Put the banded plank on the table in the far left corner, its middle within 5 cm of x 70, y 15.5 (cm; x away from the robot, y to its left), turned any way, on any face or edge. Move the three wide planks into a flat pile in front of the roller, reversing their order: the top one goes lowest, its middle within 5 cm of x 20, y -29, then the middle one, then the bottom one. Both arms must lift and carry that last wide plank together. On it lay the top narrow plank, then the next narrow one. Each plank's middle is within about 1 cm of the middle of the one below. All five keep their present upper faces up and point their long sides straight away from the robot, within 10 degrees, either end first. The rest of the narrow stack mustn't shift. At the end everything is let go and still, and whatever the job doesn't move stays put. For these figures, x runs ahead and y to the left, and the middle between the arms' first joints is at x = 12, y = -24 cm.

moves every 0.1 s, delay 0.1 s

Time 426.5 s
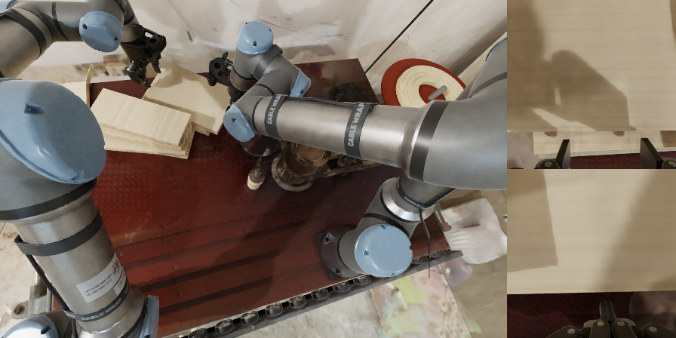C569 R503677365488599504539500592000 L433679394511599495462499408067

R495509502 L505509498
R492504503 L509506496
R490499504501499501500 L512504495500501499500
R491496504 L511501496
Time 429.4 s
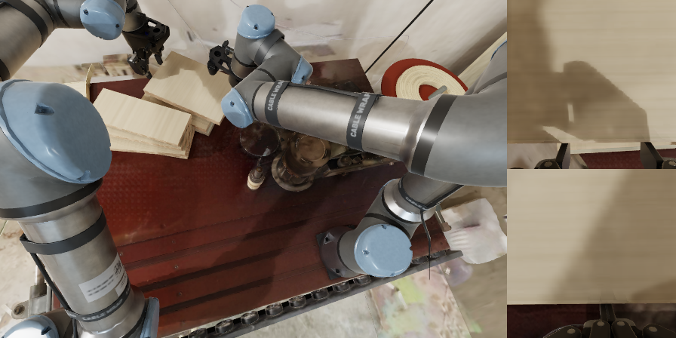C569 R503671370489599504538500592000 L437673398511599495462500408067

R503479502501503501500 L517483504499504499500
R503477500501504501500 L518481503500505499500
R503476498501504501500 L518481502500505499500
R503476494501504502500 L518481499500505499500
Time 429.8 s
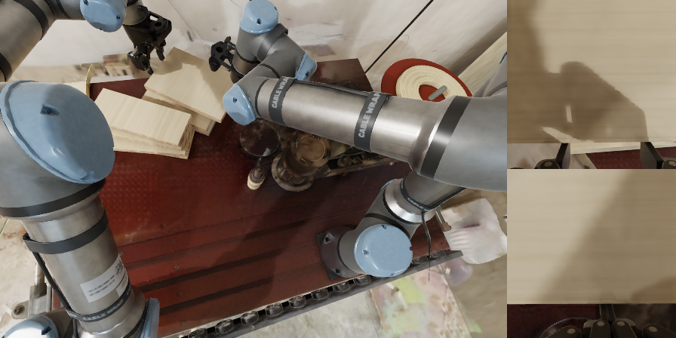C569 R505667370489599505540500592000 L439669399511599495460500409067

R503476492501504502500 L518481497500505499500
R502477490501504502500 L517481495499505499500
R502479487500504501500 L517481492500505499500
R501481485500504501500 L516481490500505499500
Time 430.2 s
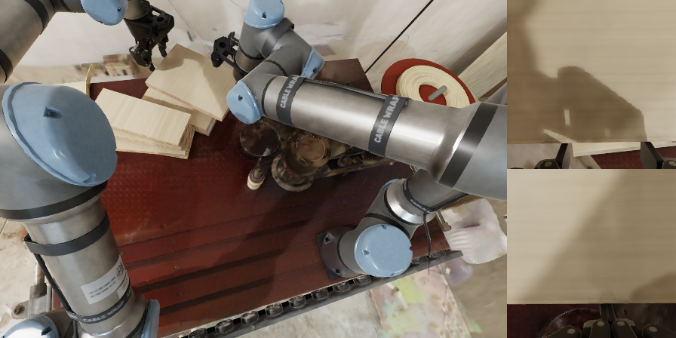C569 R506662368489599505543500590000 L441665399511599494457500410067

R500482483501504501500 L516482489500505499500
R500483483501504501500 L515483488500505499500
R500484482501504501500 L515485486499505499500
R499485481501504501500 L514486485499505499500
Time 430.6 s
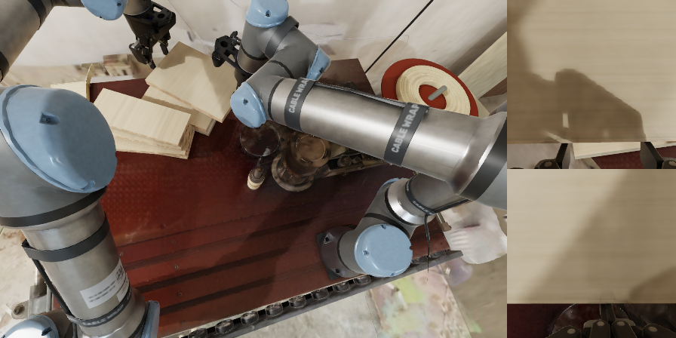C569 R507658364489599505546500589000 L443661398511599494454500411067

R499486480501504501500 L514487484499505500500
R498486479501504501500 L513488484500505500500
R498487479501504501500 L513489483500505500500
R498487480501504501500 L513489484500505499500
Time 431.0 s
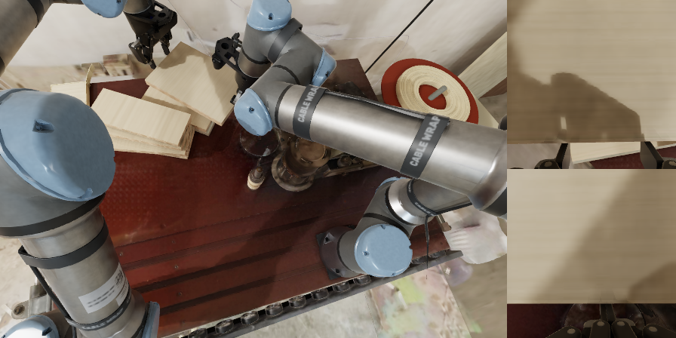C569 R508656359490599506549500587000 L445658395510599493451499413067

R498488480500504501500 L513490483500505499500
R498489479500504501500 L513490482500505499500
R498490479500504501500 L513491482499505499500
R498490478501504501500 L512491481499504499500
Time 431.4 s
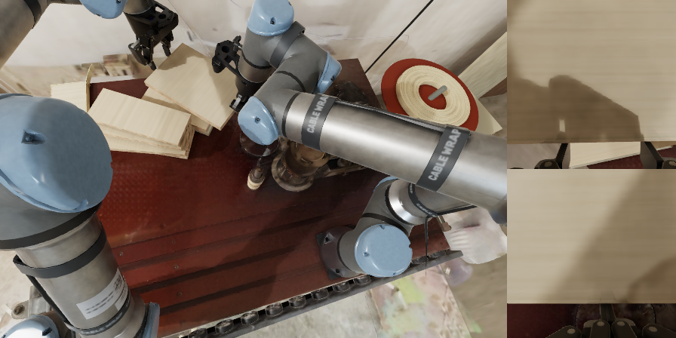C569 R508653353490599506552500585000 L446656391510599493448500415067

R498490478501504501500 L512492481499504499500
R498490478501504501500 L512492480499504499500
R498491478501504501500 L512492480500505499500
R498491479501503501500 L511492481500505499500
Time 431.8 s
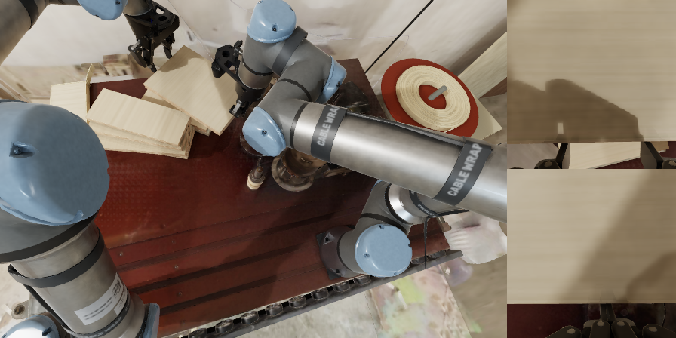C569 R508652348490599506555500583000 L448654388510599493445499416067

R497492479501503501500 L511493481500505499500
R497492479501503501500 L511494481500504499500
R497493478501503501500 L511494480500504499500
R498493478501504501500 L511495480500504500500
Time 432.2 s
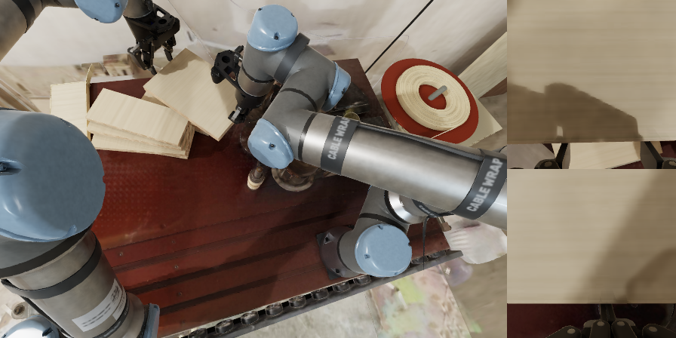C569 R508650342490599507557500582000 L449653384510599493443500418067

R498493477501504501500 L511495479499504500500
R498493477501504501500 L511495479499504500500
R497494477501504501500 L511495479499504499500
R497494478500503501500 L511495480500504499500
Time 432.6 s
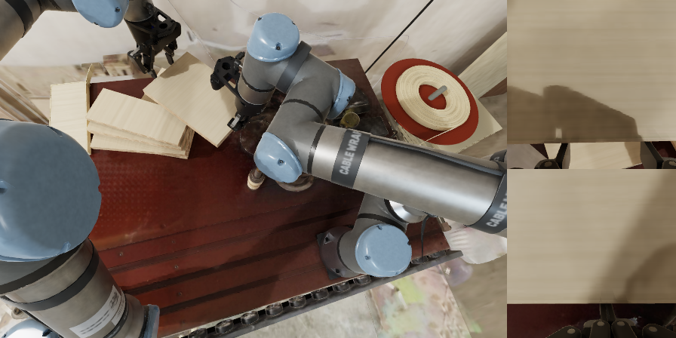C569 R508649336491599507560500580000 L450652380510599492440499420067

R497494478500503501500 L511495480500504499500
R497495478500503501500 L511496480500504499500
R498495478501503501500 L511496479500504499500
R498495478501504501500 L511496479500504499500
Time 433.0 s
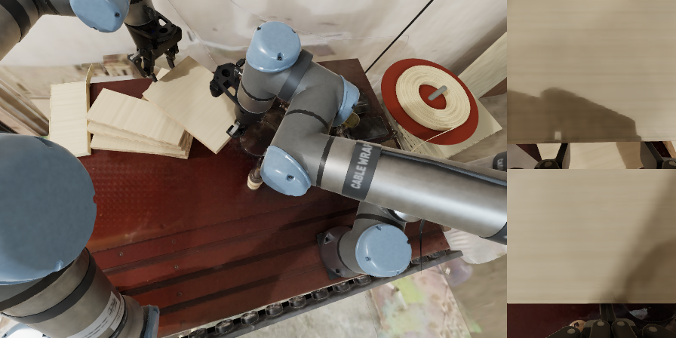C569 R508648330491599507562500578000 L452651375509599492438499421067

R498495478501504501500 L511497479500504499500
R497496477501504501500 L511497479499504499500
R497496477501504501500 L511497478499504499500
R497496478501503501500 L510497479499504499500
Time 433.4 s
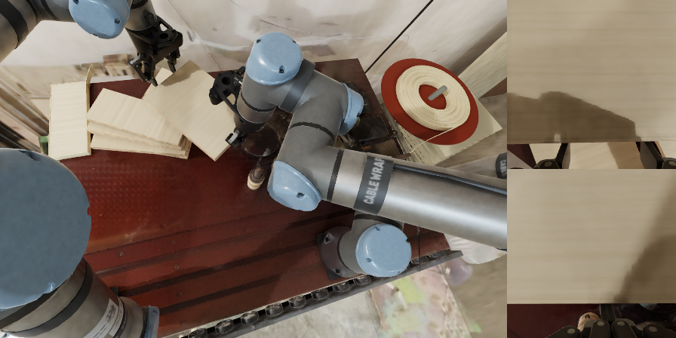C569 R508648324491599508564500577000 L453650371509599492436500423067

R497496478501503501500 L510497479500504499500
R498497478501503501500 L510498479500504500500
R498497478500503501500 L511498478500504500500
R498497478500503501500 L511499478500504500500
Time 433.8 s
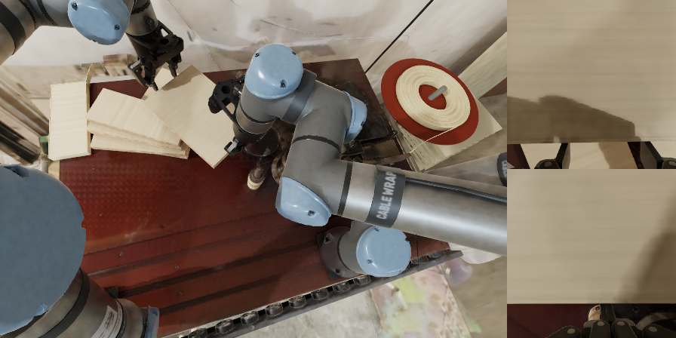C569 R508647319491599508566500575000 L454650367509599491434500425067

R498497478500503501500 L511499478499504499500
R498498477501504501500 L511499478499504499500
R498498477501504501500 L510499477499504499500
R498498478501504501500 L510499478500504499500
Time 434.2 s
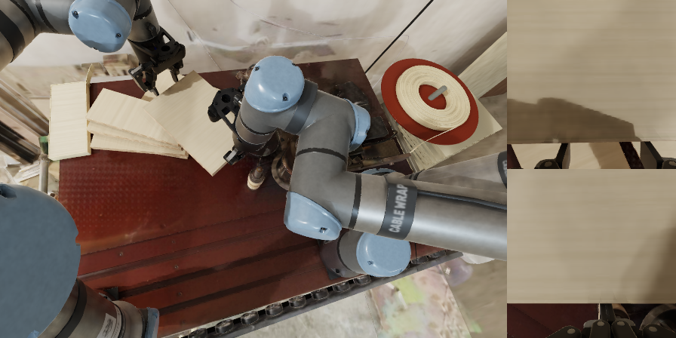C569 R508647313491599508568500573000 L455650362509599491432499427067

R498498479501503501500 L510499478500504499500
R498499479501503501500 L510500478500504499500
R498499479501503501500 L511500478500504499500
R499499478501503501500 L511501478499504499500
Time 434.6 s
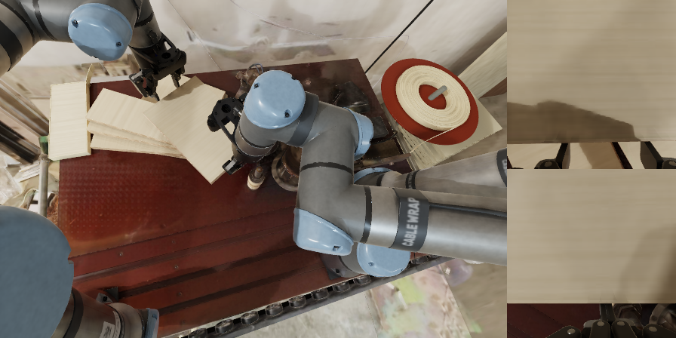C569 R508647307491599508570500571000 L457650358509599491430500429067

R499500478501504501500 L511501477499504499500
R499500478501504501500 L511501477499504499500
R499500478501504501500 L511501477499504499500
R499500479501503501500 L510501478500504500500
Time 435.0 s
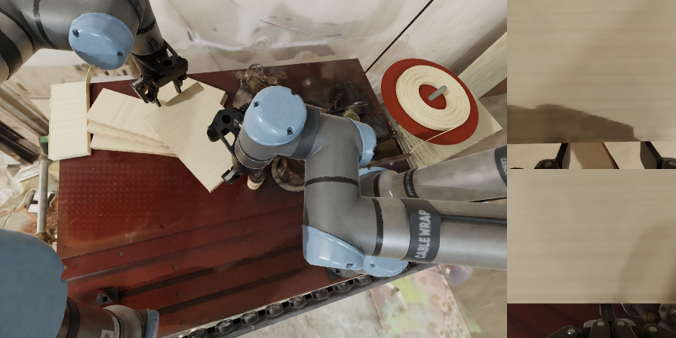C569 R508648301491599509572500569000 L458650353508599491428500431067

R499500479501503501500 L510501478500504500500
R499501479501503501500 L510502477500504500500
R499501478501503501500 L510502477499504500500
R499501478501504500500 L511503477499504499500
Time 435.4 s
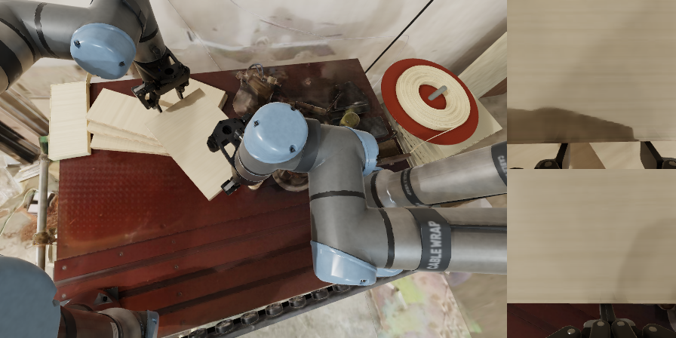C569 R508648295491599509574500567000 L460650349508599491426500433067

R499502478501504500500 L511503477499504499500
R499502478501504500500 L511503477499504499500
R499502478501503501500 L511503476500504499500
R499502479500503501500 L510503477500503499500
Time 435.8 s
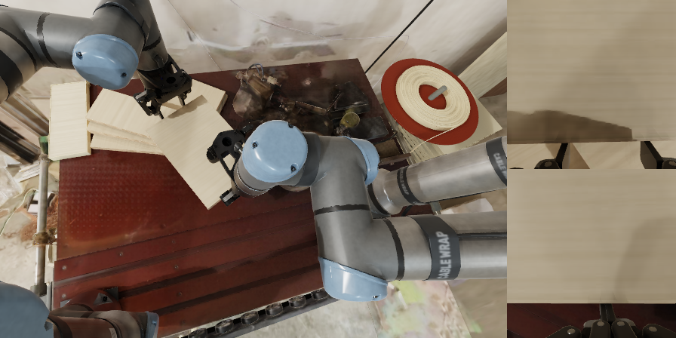C569 R508649289492599509576500565000 L461651344508599490424499435067

R499502479500503501500 L510503477500503499500
R500503479501503501500 L511504477499503499500
R500503479501503501500 L511504477499504499500
R500504479501504500500 L512505477499504499500
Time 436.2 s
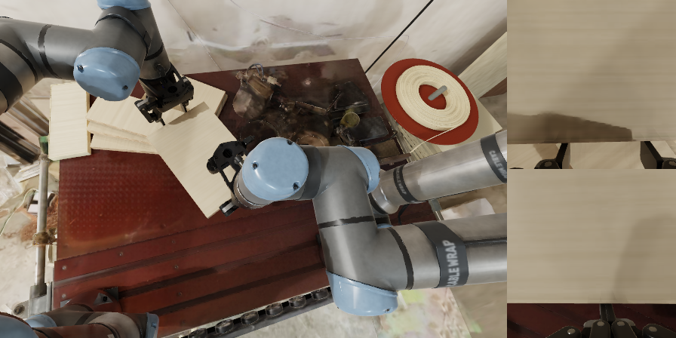C569 R509650283492599509577500564000 L463652340508599490423500436067

R500504478501504500500 L512505477499504499500
R500504478501504500500 L511505477499504500500
R500504478501503501500 L511505476499504500500
R500504479501503501500 L511505477500504500500
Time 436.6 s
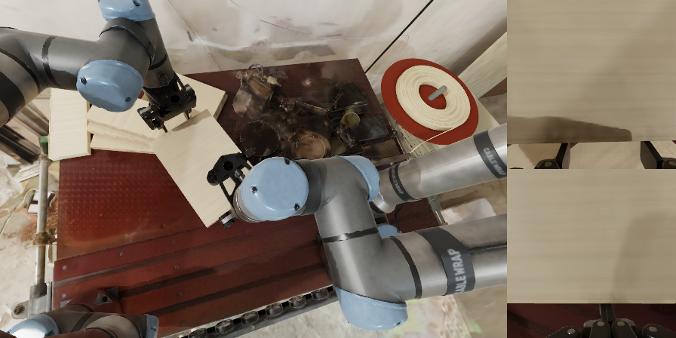C569 R509651278493599509579500561000 L465653335508599490421500439067

R500505480501503501500 L511506477500504500500
R500505480501503501500 L511506477500504499500
R500506480501503501500 L511507477499503499500
R500506480501504500500 L511507477499503499500
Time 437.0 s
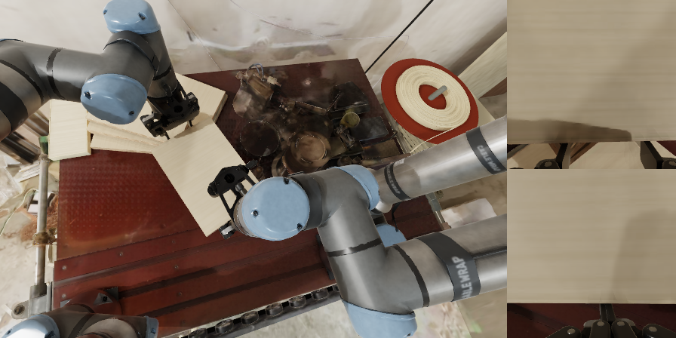C569 R509652272493599510580500559000 L466654330507599490419500441067

R501506479501504500500 L512507477499503499500
R501506479501504500500 L512507476499504499500
R501507479501503501500 L512507476499504499500
R501506480501503501500 L512507477499504499500
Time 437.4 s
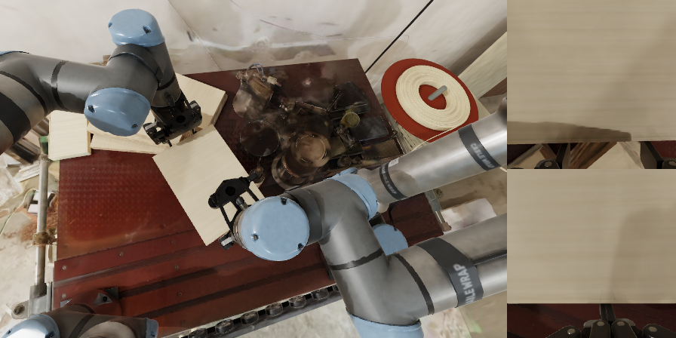C569 R510654266493599510582500557000 L468656326507599489418500443067

R501507480501503501500 L512508477499504500500
R500508481501503501500 L512508478500504500500
R501508481501503501500 L512509477500504500500
R501509481501504501500 L512509477500504500500
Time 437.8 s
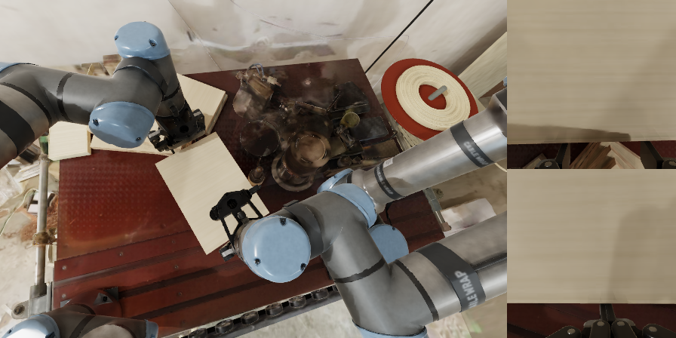C569 R511656261493599510583500555000 L471658321507599489417500445067

R501509480501504501500 L512510477499504499500
R501509480501504500500 L512510477499504499500
R501509480501504500500 L512510477499504499500
R501509481501503500500 L512510477499503499500
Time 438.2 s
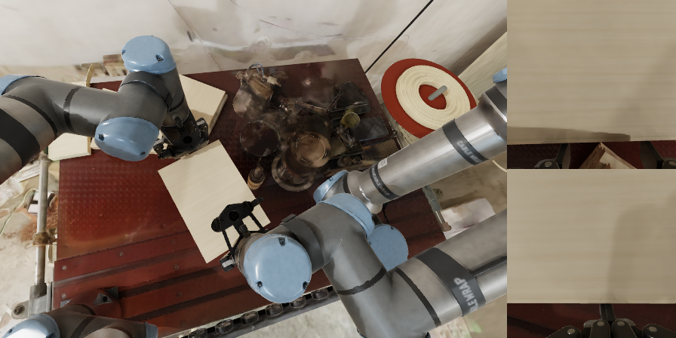C569 R511658255493599510585500553000 L473660317506599489415500447067

R502510481501503500500 L512510477499503500500
R502511481500503501500 L513511477499503500500
R502511481500503501500 L513511477499504500500
R502512481500504501500 L514512477499504500500
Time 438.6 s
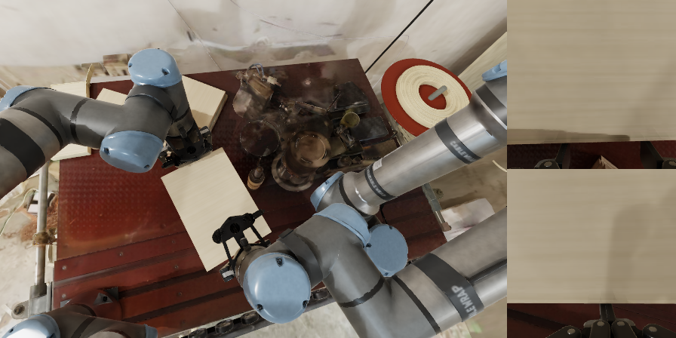C569 R512660250494599511586500551000 L475662313506599489414500449067

R502512481501504500500 L514512477499504499500
R503512481501504500500 L514512477499504499500
R503512481501504500500 L514512477499504499500
R503512482501503500500 L514512477499504499500
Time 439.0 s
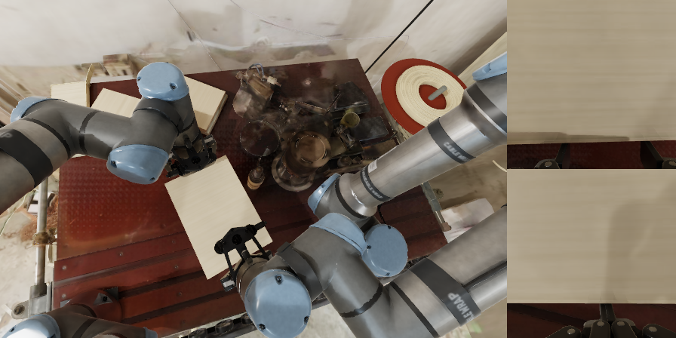C569 R513663245494599511588500548000 L478665309506599489412500452067

R503512482501503500500 L514512478499504500500
R503513483501504500500 L514513478499504500500
R504514483501504500500 L515514478499504500500
R504514483501504501500 L515514478499504500500
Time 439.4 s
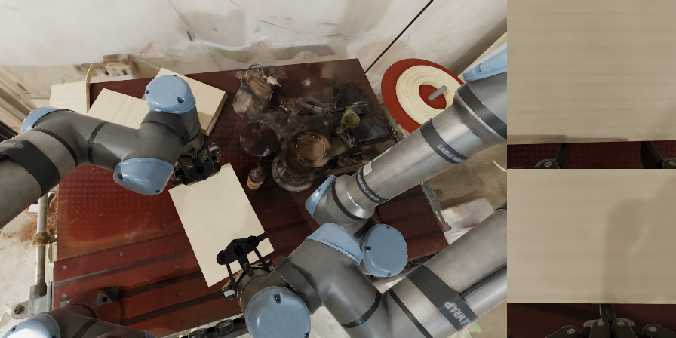C569 R514666240495599511589500546000 L480668305505599489411500454067

R504515483501504501500 L515515478499504500500
R504515483501504501500 L515515478499504499500
R504515483501504500500 L515515478499504499500
R503514484501504500500 L515515479499504499500
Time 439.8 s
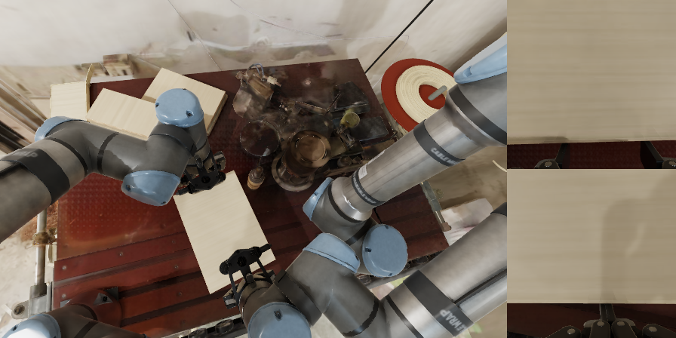C569 R515669235495599511590500543000 L483671301505599489410500457067

R504515485501504500500 L516515480499504500500
R504515486501504500500 L516516480499505500500
R504515486501504500500 L517516481499505500500
R504515486501504500500 L517516481499505500500
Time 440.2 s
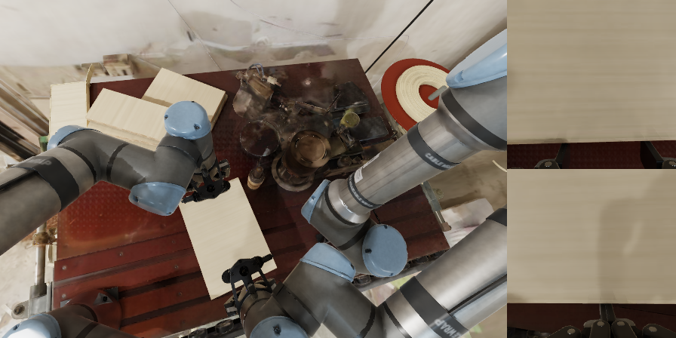C569 R516672231495599511592500540000 L487674297505599489408500460067

R504516486501505500500 L517516481498505500500
R505516486501505500500 L517517480498505500500
R505516487501505500500 L517516481498504500500
R505516488501505500500 L517516482499505499500
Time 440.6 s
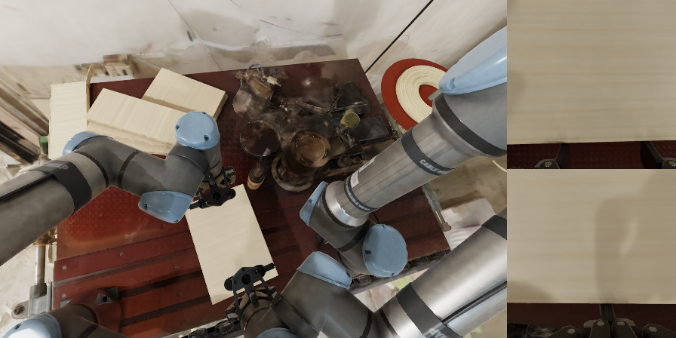C569 R517676226496599511593500537000 L490678294504599489407499463067

R505516489501505500500 L518516483499505499500
R505516490501505500500 L519516483499505499500
R505516490501505500500 L519516484499506500500
R505516490501505500500 L519516484499506500500
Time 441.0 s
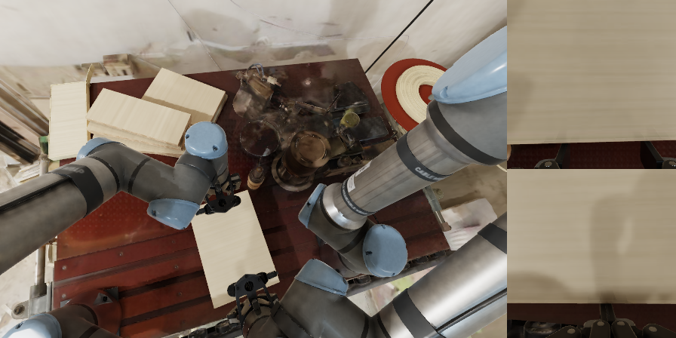C569 R518679223496599512594500533000 L494681291504599489406500467067

R504515490501505500500 L519516484498506500500
R504515491501506500500 L519515485498506500500
R505515492501506500500 L520515485498506500500
R505515493501506500500 L521514486499506500500
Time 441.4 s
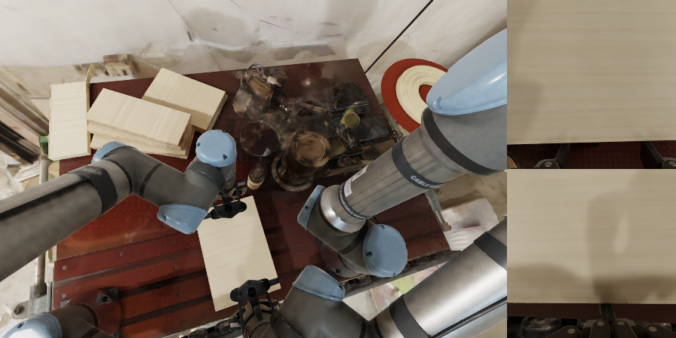C569 R519683220497599512596500529000 L498685289503599488404499471067

R505514495501506500500 L519513487499506500500
R503514498501504500500 L515514489499504499500
R502515500502503500500 L510514491499503500500
R501514502 L506514492
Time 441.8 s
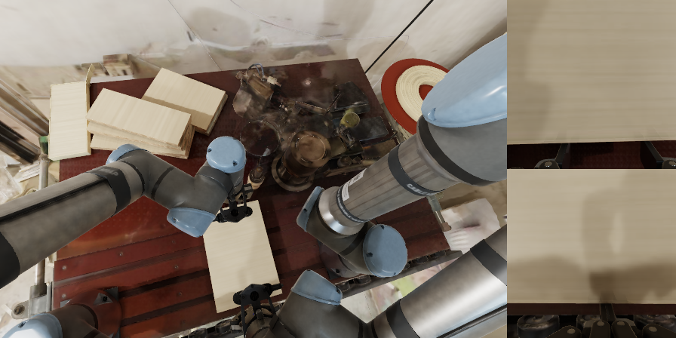C569 R520686217497599511597500525000 L502688288502599488403499475067

R500513503 L504513492
R500510504 L502511493
R500508504 L502508493
R500500500500500500500 L500500500500500500500
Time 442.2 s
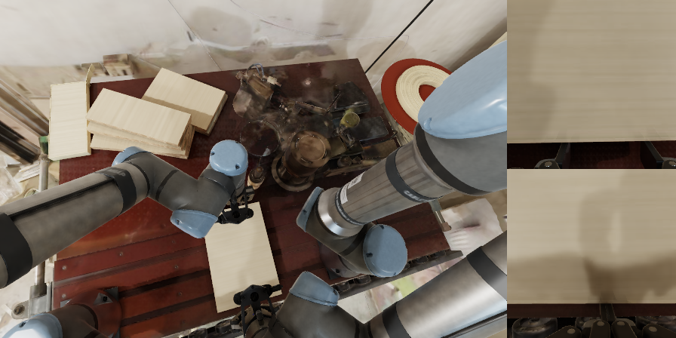C569 R521689217497599512597500524000 L503690287502599488403499476067

R500500500 L500500500
R500499499 L500499501
R500494499 L500494501
R500493495 L500493504
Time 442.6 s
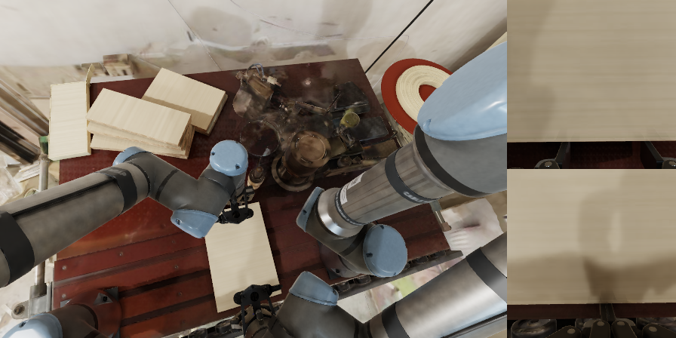C569 R521689217497599512597500524000 L503691287502599488403499476067

R500492492 L500492506
R500489492 L500488506
R500485493 L500484505
R500482496 L500479504
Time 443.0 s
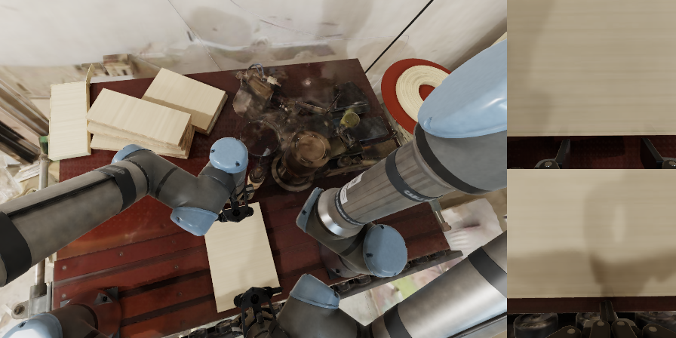C569 R521687216497599512597500524000 L503689288502599488403499476067

R500482497 L500479503
R500481498500495500500 L500477502
R500480498500491500500 L500476501
R500479499500487500500 L500475501
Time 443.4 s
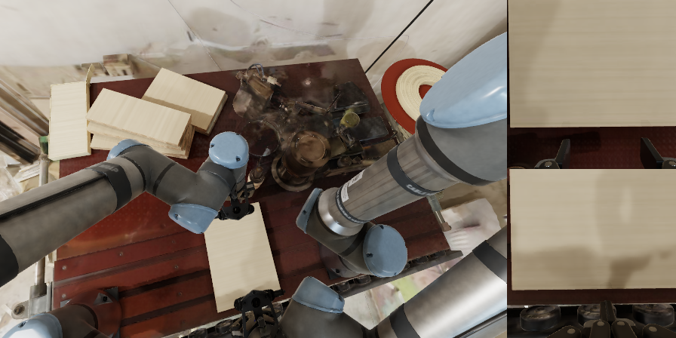C569 R521683215497599512597500525000 L503684289502599488403499476067

R500480499500486500500 L500477501
R500480499499484500500 L500477501
R500479499499483500500 L500476501
R500478499499482500500 L500475502
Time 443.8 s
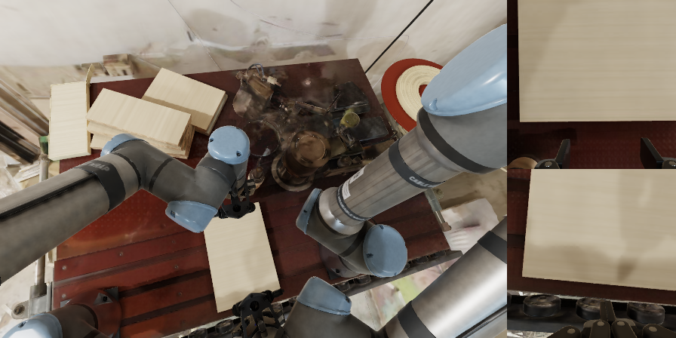C569 R521678215496599512593499536000 L503679289502599488403499476067

R499480499500483501500 L500477502
R499480499500483501500 L500476502
R499479498500483501500 L500476501
R500479498500482500500 L500475501
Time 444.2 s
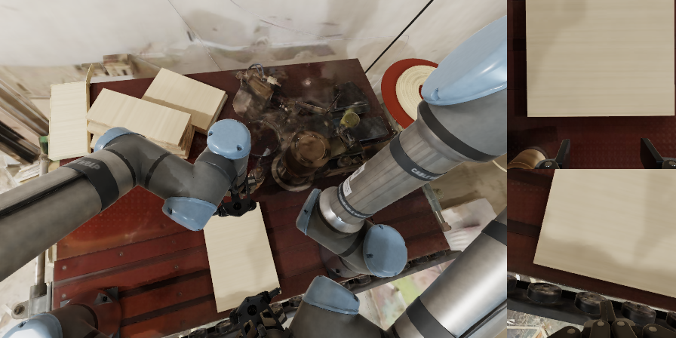C569 R521673215494599511587500549000 L503674289502599488403499476067

R500480498500484500500 L500477501
R500480498500483500500 L500477501
R500479499500483500500 L500476501
R499478499500482500500 L500475502
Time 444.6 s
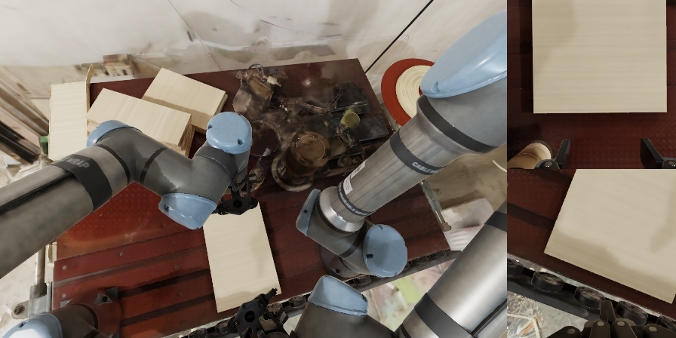C569 R521669214493599510579500561000 L503668289502599488403499476067

R499480499500483500500 L500477502
R499485499500488500500 L500482501
R500490499500492500500 L500488501
R500494499500496500500 L500493501
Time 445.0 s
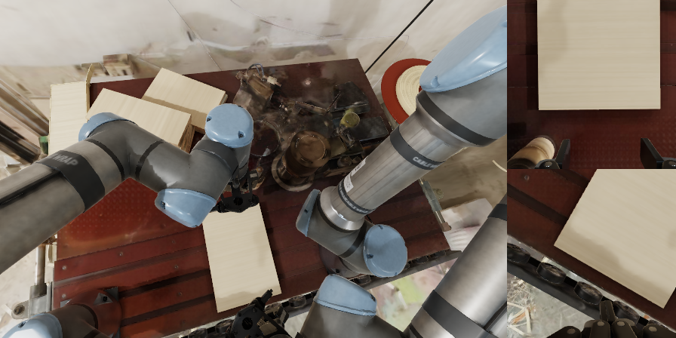C569 R521664214491599509571500571000 L503663290502599488403499476067

R500497499 L500496501
R500498499 L500497501
L501498500
hold
